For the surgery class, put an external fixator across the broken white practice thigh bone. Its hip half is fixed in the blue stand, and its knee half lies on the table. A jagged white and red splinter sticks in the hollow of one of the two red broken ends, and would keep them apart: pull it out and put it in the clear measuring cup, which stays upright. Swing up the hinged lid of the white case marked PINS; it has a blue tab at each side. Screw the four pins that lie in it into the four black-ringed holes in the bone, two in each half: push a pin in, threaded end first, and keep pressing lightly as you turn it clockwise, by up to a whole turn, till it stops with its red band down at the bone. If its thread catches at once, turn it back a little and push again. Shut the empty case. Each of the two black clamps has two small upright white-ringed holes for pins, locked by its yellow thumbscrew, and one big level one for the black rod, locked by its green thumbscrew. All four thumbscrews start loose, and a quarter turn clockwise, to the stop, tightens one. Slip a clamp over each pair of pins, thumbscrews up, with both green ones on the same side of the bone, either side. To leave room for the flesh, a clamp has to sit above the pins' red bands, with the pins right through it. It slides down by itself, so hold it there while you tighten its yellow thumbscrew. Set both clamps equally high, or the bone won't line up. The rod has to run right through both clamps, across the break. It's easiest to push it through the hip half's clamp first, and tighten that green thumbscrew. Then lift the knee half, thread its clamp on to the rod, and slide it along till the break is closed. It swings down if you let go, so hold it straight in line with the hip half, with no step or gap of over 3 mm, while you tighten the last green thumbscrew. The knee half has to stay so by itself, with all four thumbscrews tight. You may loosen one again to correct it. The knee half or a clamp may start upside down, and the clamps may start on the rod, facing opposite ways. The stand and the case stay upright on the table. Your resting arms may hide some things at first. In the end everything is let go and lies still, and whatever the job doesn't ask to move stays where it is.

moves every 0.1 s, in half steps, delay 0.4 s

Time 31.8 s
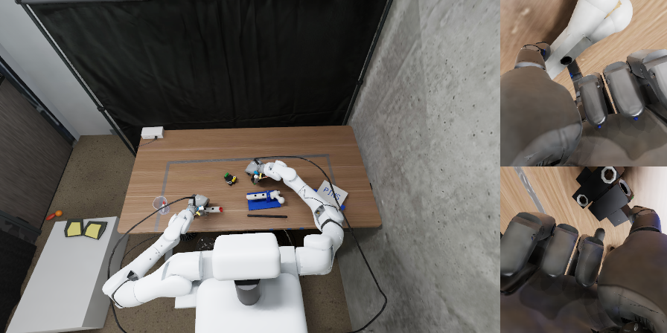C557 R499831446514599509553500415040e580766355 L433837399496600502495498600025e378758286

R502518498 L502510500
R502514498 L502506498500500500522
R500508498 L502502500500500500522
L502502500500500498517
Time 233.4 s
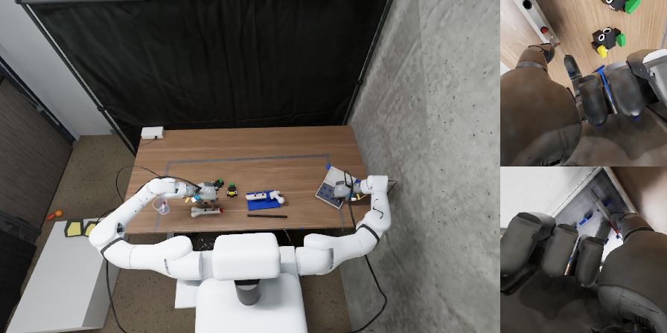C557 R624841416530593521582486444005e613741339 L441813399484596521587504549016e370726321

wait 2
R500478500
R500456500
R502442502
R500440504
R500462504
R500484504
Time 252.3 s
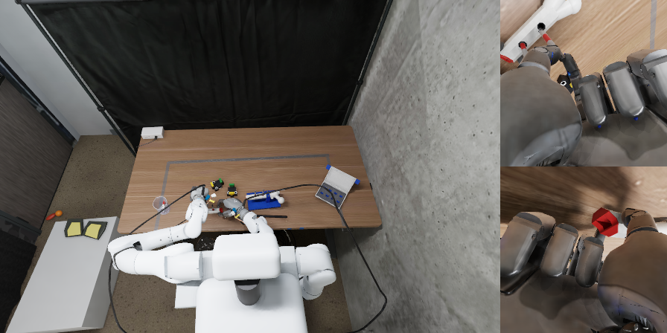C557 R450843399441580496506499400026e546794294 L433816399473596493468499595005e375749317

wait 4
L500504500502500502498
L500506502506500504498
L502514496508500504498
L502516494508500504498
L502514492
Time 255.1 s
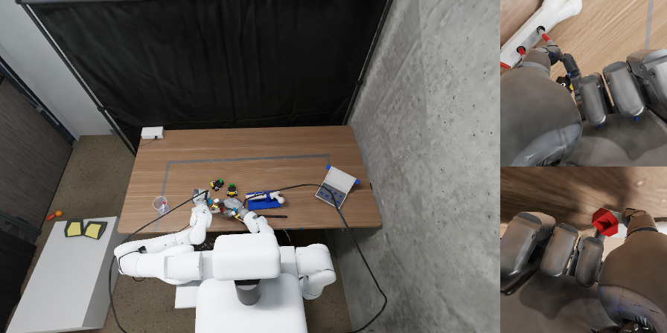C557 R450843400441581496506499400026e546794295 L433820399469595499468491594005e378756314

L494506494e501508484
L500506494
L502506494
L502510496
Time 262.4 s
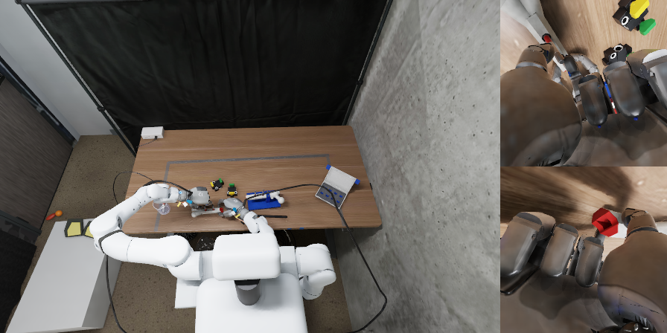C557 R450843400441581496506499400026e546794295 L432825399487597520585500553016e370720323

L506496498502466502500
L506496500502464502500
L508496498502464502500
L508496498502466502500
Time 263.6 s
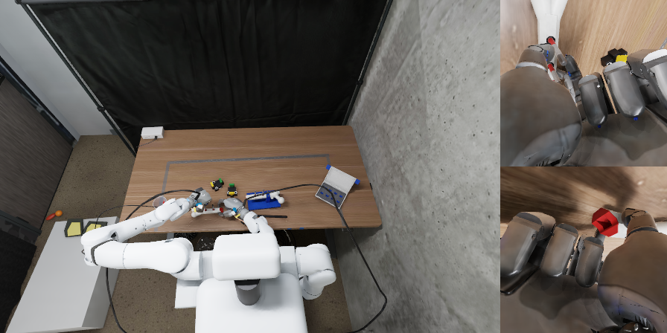C557 R450843400441581496506499400026e546794295 L432826398474596509544503590016e369717313

hold
hold
hold
L502498504
L504496506502500502500
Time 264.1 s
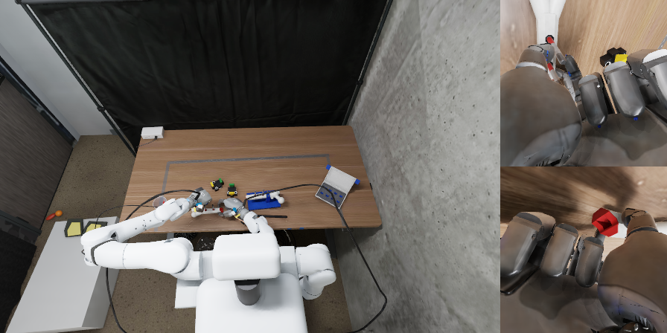C557 R450843400441581496506499400026e546794295 L432826399474596510544503590016e369717313

L502496506502500502483
L502500502500500500483
hold
hold
hold
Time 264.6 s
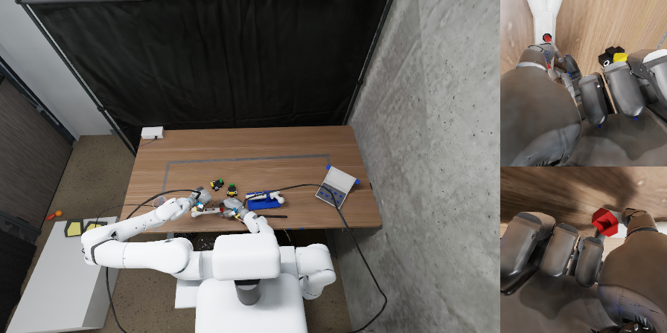C557 R450843400441581496506499400026e546794295 L433825399474596511544502590005e369716314

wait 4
L498502498
L496504496
L496504498500516500498
L498504498498532500498
L496504498498538502498
L494504498498540502498
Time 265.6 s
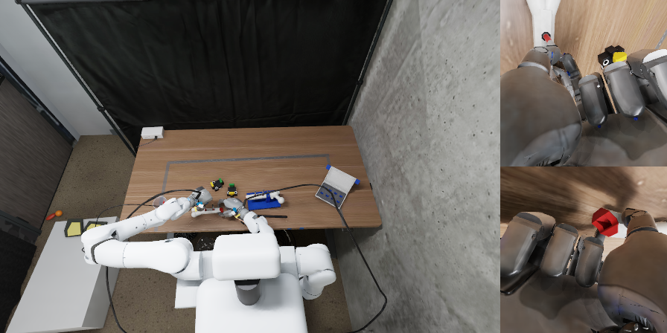C557 R450843400441581496506499400026e546794295 L433825400474596511544502590005e369715315

L494504498498540502498
L494506498498538502498
L494506498498538502498
L500500500500500500498
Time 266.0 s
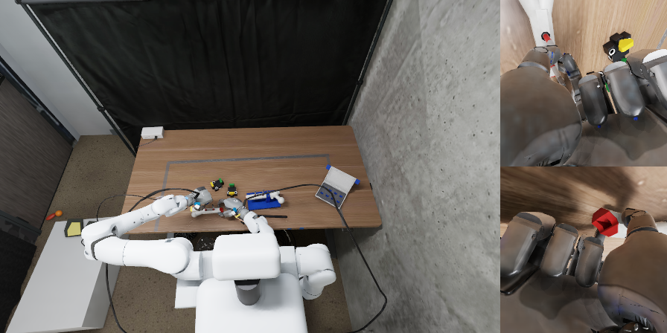C557 R450843400441581496505499400026e546794295 L433825400478596517565502576005e369713320

L500500500500500500498
L500498496500506500498
L498500498500506500498
hold
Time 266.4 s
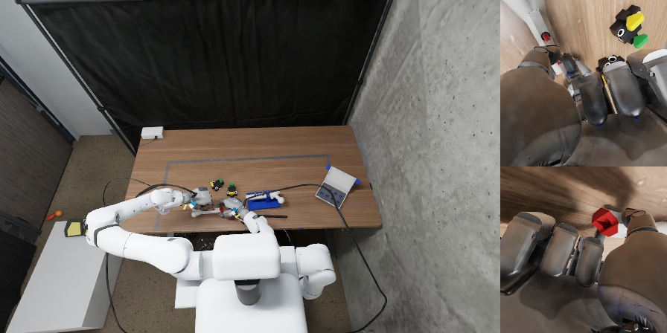C557 R450843400441581496505499400026e546794295 L433825399481596520578502563005e371709327

hold
hold
hold
R500500500500500500523 L500500500500500500516
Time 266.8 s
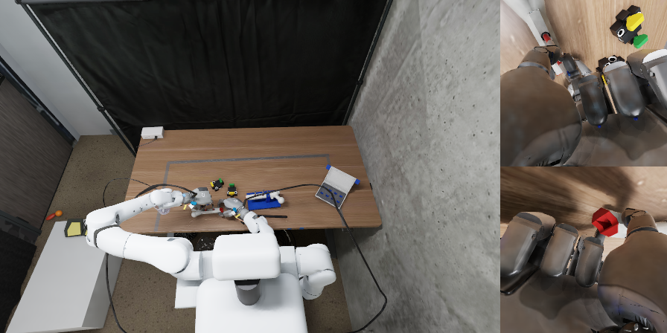C557 R450843400441581496506499400026e546794295 L433825399482596521579502561005e371709326

R500500500500500500523 L500500500500500500516
R500500500500500500518 L500500500500500500511
hold
hold
hold
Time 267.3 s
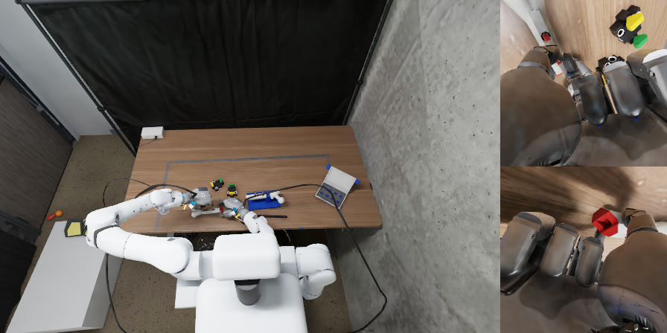C557 R450843400441581496506499400041e546794295 L433825399482596521579501561015e371709326

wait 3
R512478501 L498478500
R524456501 L494456500
R534446510504496498500 L492442502
R533450512506492496500 L488442503
R531454516510486493500 L478444499
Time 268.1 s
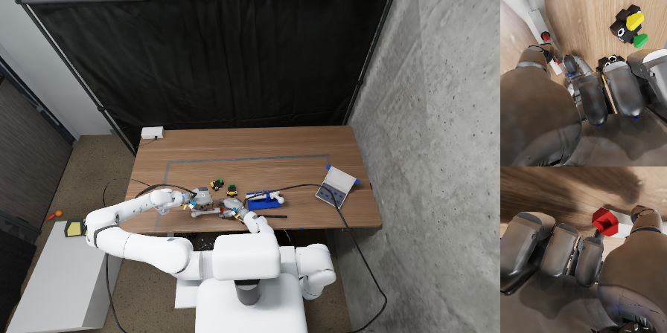C557 R451840399441581495506498400043e547794294 L433823398482596520579502561016e370709324

R527454520515480491500 L470444496
R525456521515476489500 L464446494
R525456523515476487500 L460446496
R525454525517476487500 L472464500
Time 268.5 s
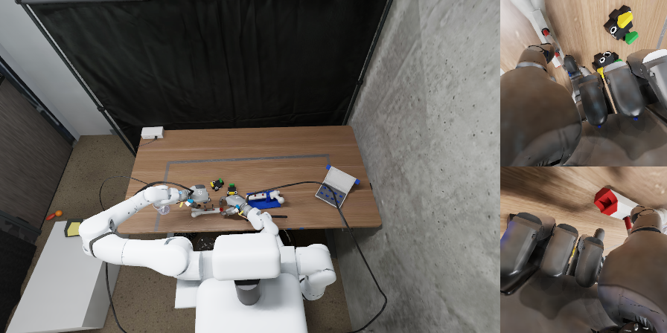C557 R455832399443582494513501401043e551795296 L430814397482596520579502561016e369709317

R525454525517474487500 L488482507
R525460527519472485500 L498496500
R524462531521470485500
R520474531519472485500
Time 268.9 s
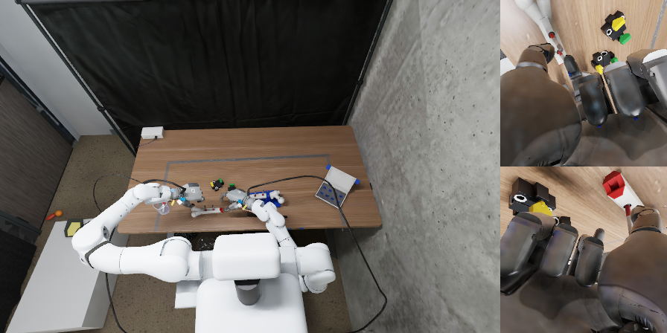C557 R459825401451587492531508405043e558794306 L424806396482596520580502560016e369708311

R518482531517476487500
R513488523513476487500
R511490519513478487500e520472565
R509490521513478489500
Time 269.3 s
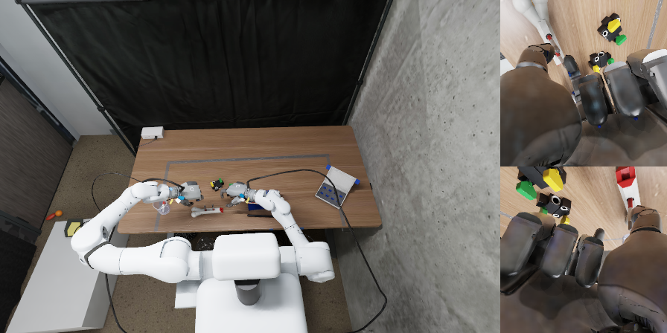C557 R463818405461592494551515415043e564792319 L424805396482596520580502560016e369707310

R509494521513476489500
R509496523513476489500
R509494523515476487500
R509494523515474487500
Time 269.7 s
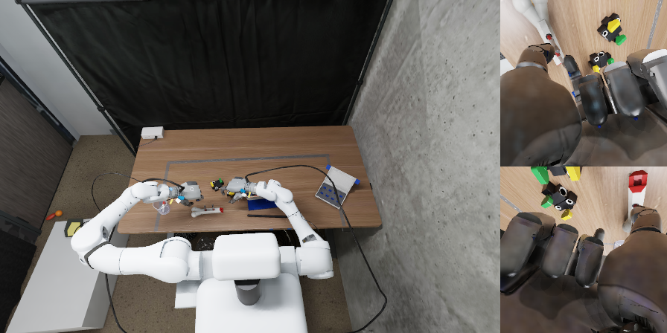C557 R465816408470595496565517426043e567787331 L424805396482596520580502560016e369707310

R507496522515474489500
R507498522513476489500
R507498522513478489500
R507498522513478489500
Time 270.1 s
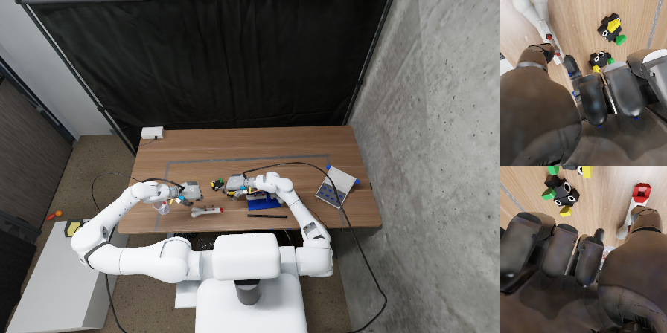C557 R466816410478598500579518441043e568781343 L424805396482596520580502560016e369707310

R505500520513480489500
R503502522515474487500
R501504524515470487500
R500506528515470487500
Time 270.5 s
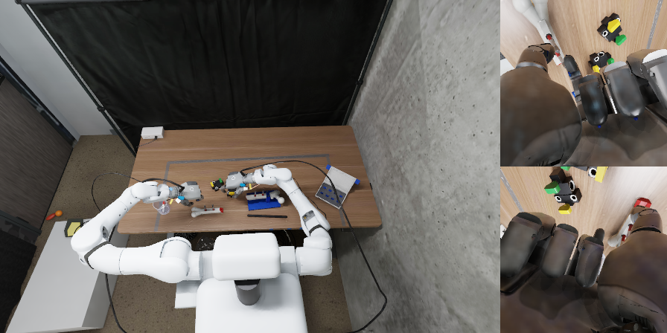C557 R467816414485599505588516456043e566773354 L424805396482596520580502560016e369707310

R500510528515470487500e477426561
R499510522513474487500e481428553
R505512522513480487500
R507512518511484489500
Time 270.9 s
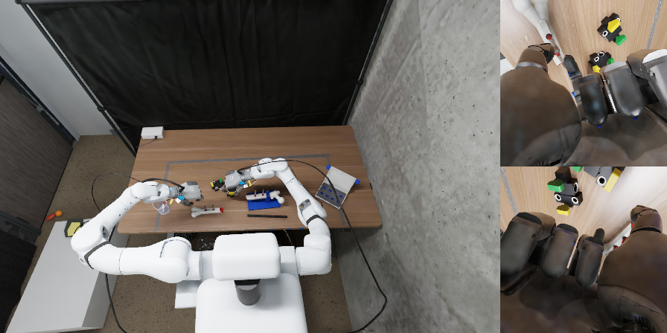C557 R468819418492599513596511475043e562764364 L424805396482596520580502560016e369707310

R500504508504490494500
R498502506504490496500e493464520
R499508510506490496500e493460520
R509514517509488490500
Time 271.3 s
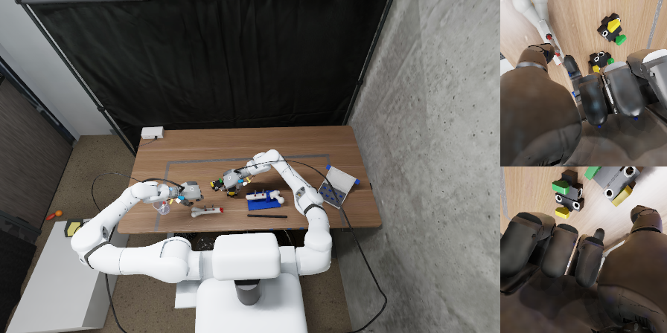C557 R469822421497598521599505491043e558753371 L424805396482596520580502560016e369707310

R509514517507488490500
R500504508504492494500
hold
Re504490504
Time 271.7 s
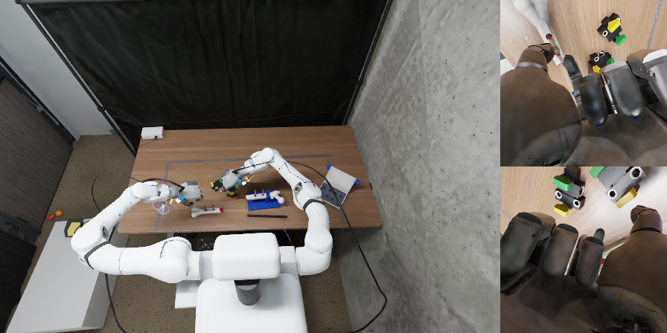C557 R468823423498597524600502498043e555747374 L424805396482596520580502560016e369707310

Re504490504
R506500504
hold
hold
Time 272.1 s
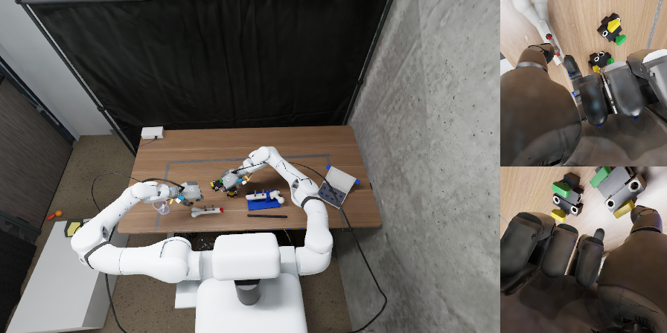C557 R468824423499597525600500502043e553744376 L424805396482596520580502560016e369707310

hold
hold
hold
hold
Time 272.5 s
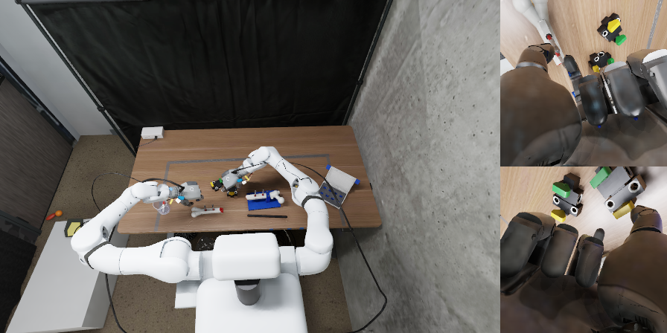C557 R468824424500597526600500502043e553743376 L424805396482596520580502560016e369707310

R498518500 L500500500500500500500
R496532502500500502500
R496534500
R498530496
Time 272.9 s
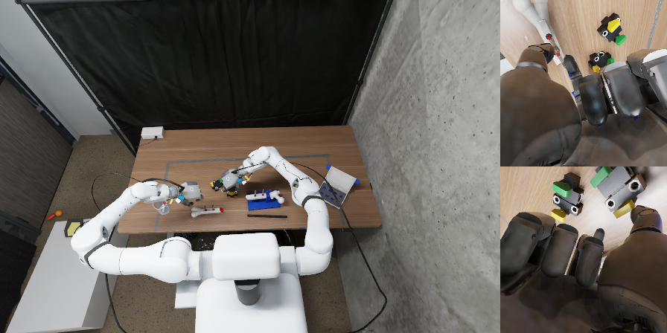C557 R468824424500597526600500502043e553743376 L424805396482596520580502560016e369707310

R498526496
R500524496e490494501
R500516496e492490504
R506516502
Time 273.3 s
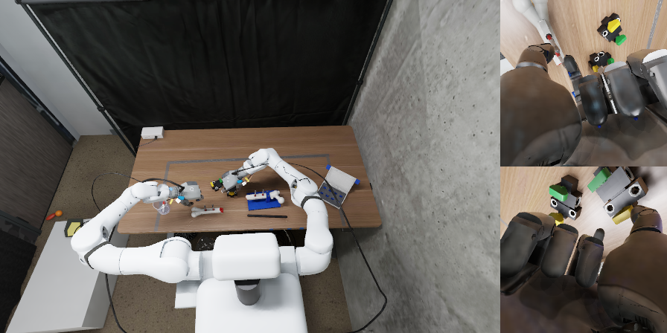C557 R468828425499597526600501502043e552744376 L424805396482596520580502560016e369707310

R506516504
R502516502
R500516498
R500512498498500500460
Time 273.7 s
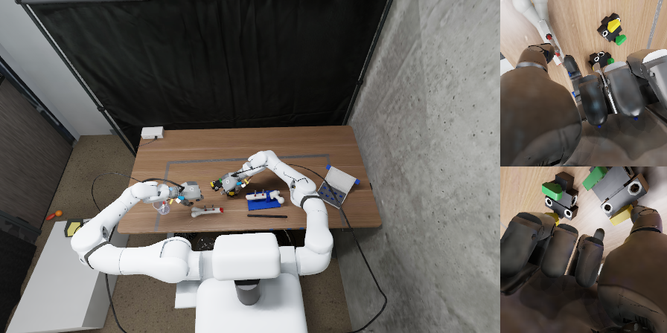C557 R467832424499597526600501502043e551744376 L424805396482596520580502560016e369707310

R500506498498500500460
R500504498500500500475
R502504498500500498475
R502502498500500500475
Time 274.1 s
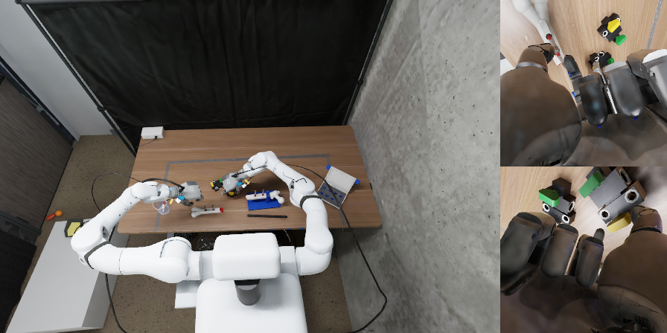C557 R467834424499597525600501502027e550744376 L424805396482596520580502560016e369707310

hold
hold
hold
hold
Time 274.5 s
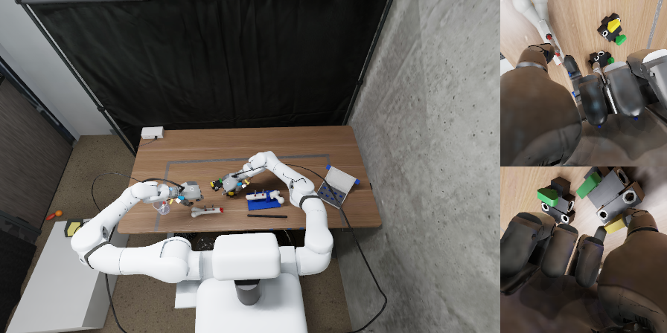C557 R467834424499597526600501502027e550744376 L424805396482596520580502560016e369707310

R500476500
R500450500
R506422500
R514408501502498502490
R534402498502496502490e560458509
R544396494502494502490e570448508
R558398495504494500490
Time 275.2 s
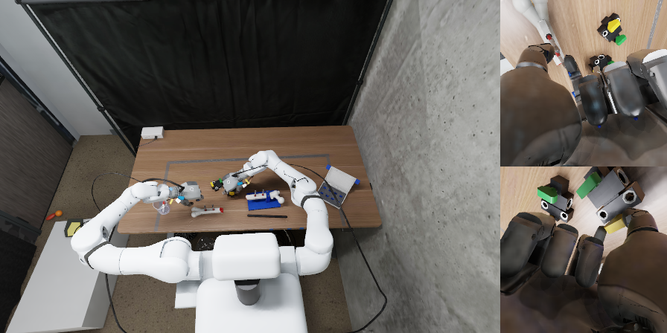C557 R469826423500597524600500502027e556741377 L424805396482596520580502560016e369707310

R561398491504494500490
R561406489
R563414491504496500490e565436492
R567452488502496500490e563446485
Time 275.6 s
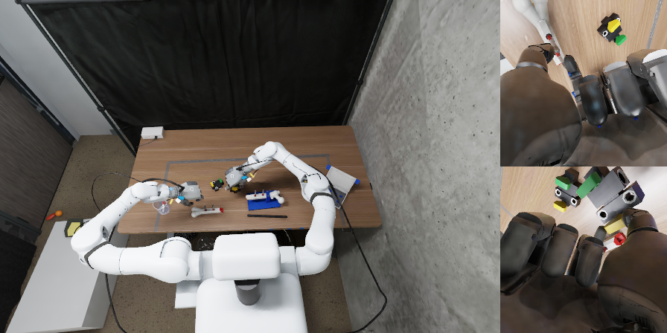C557 R477810420499597524600500505027e566735377 L424805396482596520580502560016e369707310

R571482488502496500490
R563500485502496498490
R547504485
R531502486e531480486
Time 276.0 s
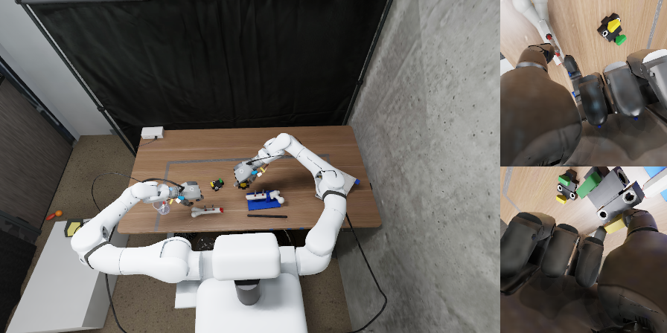C557 R489795417497597525600501508027e578728375 L424805396482596520580502560016e369707310

R527504489498498502490e527476487
R526504493
R520502495
R514500495
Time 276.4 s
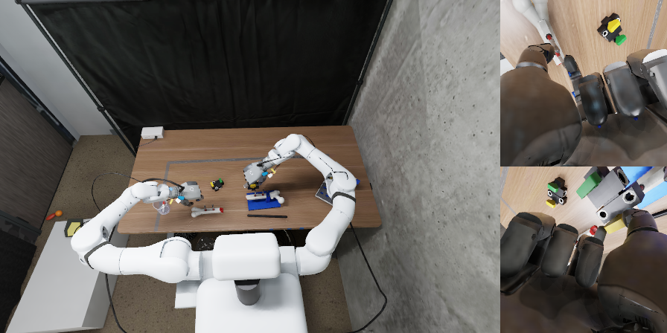C557 R500797415497597525600501509027e586724372 L424805396482596520580502560016e369707310

R510500495e512480493
R510500495e512476495
R514500497502498500490
R514500497
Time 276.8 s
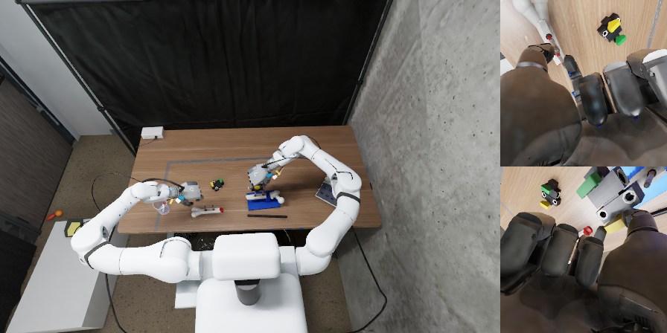C557 R505798414498597525599500510027e590722370 L424805396482596520580502560016e369707310

R504496498
R498496500e502488500
R496496500
R496494500
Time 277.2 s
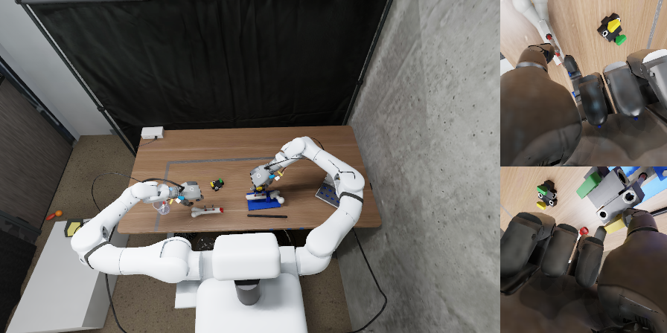C557 R508799413497597525599500511027e591720369 L424805396482596520580502560016e369707310

R496494500
R496494500
R496494500
R498496502
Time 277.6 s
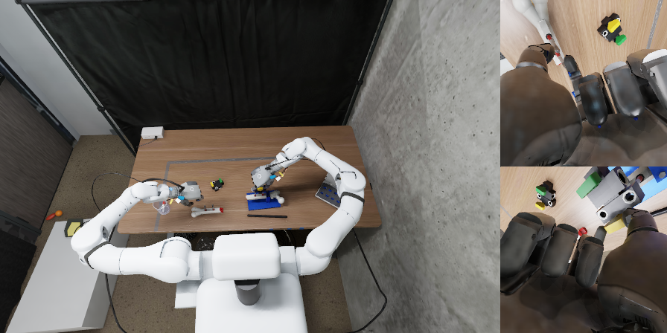C557 R508799412498597525599500511027e592719369 L424805396482596520580502560016e369707310

hold
hold
hold
hold
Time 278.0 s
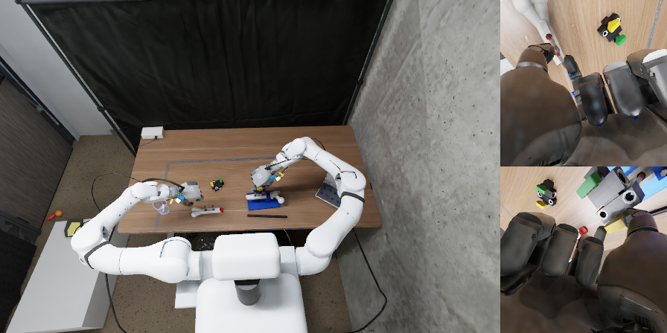C557 R507799412497597525599500511027e592719369 L424805396482596520580502560016e369707310

R500502502500500502490
hold
R502502500500498502490
R500502500e500486500
R500504500e500482502
R502506500
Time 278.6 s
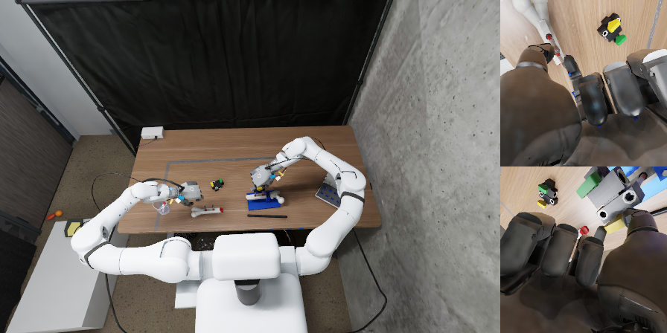C557 R507799413496597525599501511027e592718369 L424805396482596520580502560016e369707310

R500508498
R498510498
R498510498
R498512496
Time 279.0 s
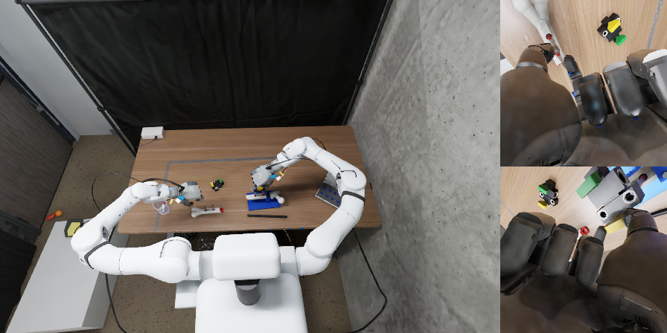C557 R508799413496597525599501511027e592717369 L424805396482596520580502560016e369707310

R498514496
R498516496e496492502
R500518498e496490504
R500514498
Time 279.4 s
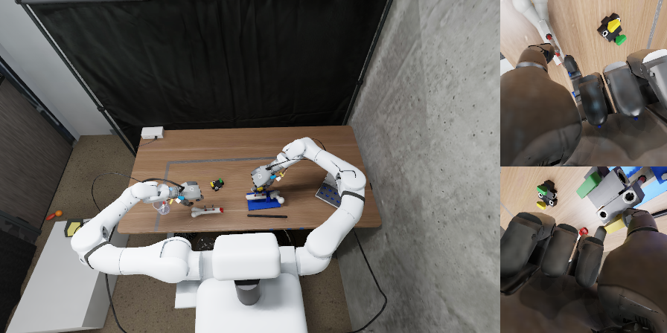C557 R508801413496597525599501512027e592717369 L424805396482596520580502560016e369707310

R500512498
R500514498
R500514498
R500516498
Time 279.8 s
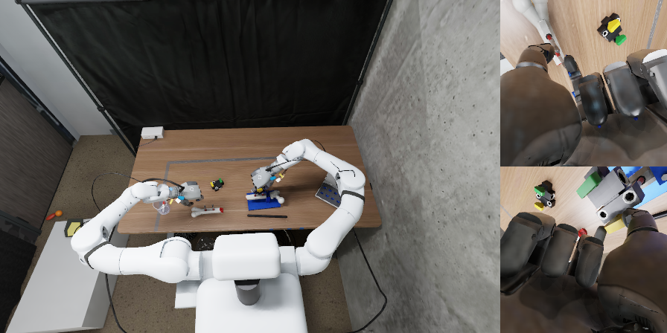C557 R508803413496597525599502512027e592717370 L424805396482596520580502560016e369707310

R498518500
R500516498
R500510498
hold
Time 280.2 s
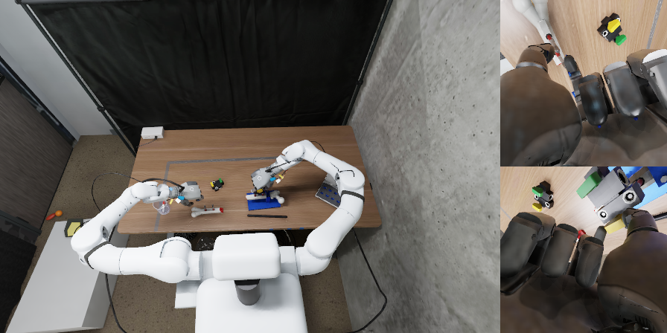C557 R508805413495597525599502512027e591717370 L424805396482596520580502560016e369707310

hold
hold
R500502498500516502490
R500502498500532502490
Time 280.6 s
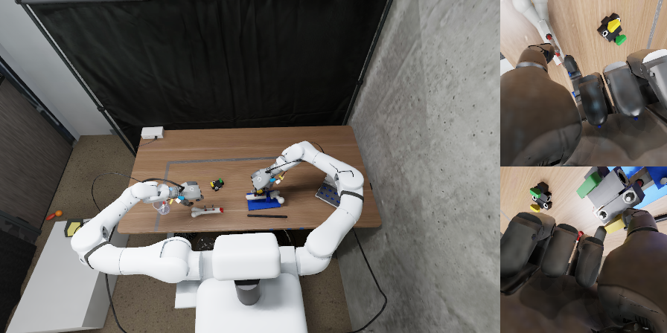C557 R508807413496597525599501512027e592718369 L424805396482596520580502560016e369707310

R504504498500538500490
R504504496500540500490
R502502496500540500490
R502502496500538500490
R502502496502538500490
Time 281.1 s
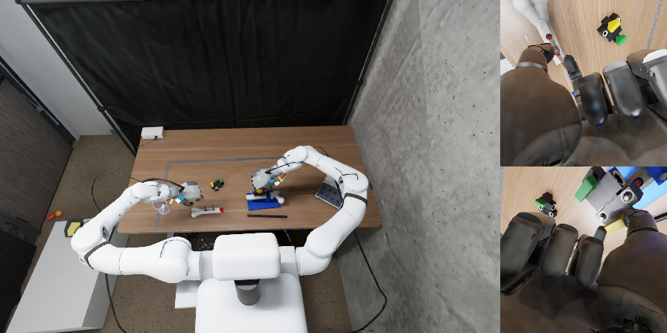C557 R507807413500597525600502493027e597719365 L424805396482596520580502560016e369707310

R502502496502540500490
R500502496502540500490
R500500496500540500490
R500500496500540502490
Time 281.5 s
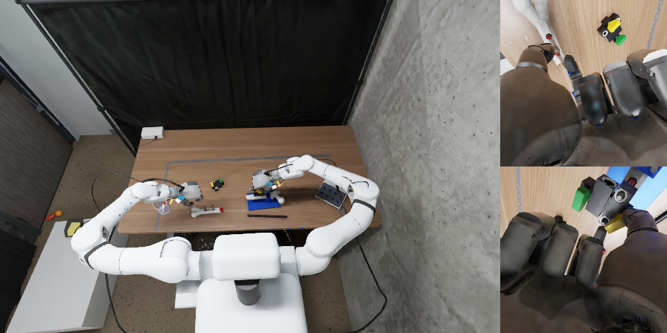C557 R508807413507597524594502465027e605721358 L424805396482596520580502560016e369707310

R500500496502540502490
R500500496502540500490
R498500496500540500490
R498500496500540502490
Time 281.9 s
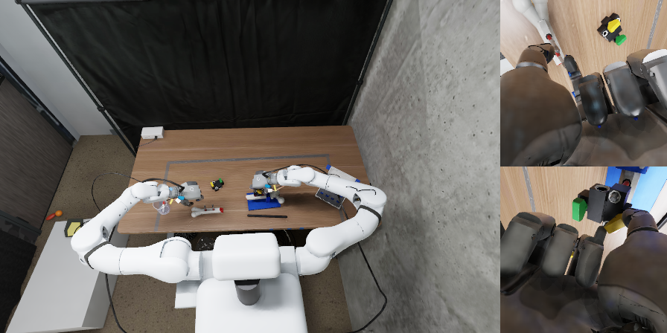C557 R508807413514597521580502440027e609723352 L424805396482596520580502560016e369707310

R498502496500540502490e490534505
R496502496502540500490e483538515
R496502496500540500490
R496502496500540502490
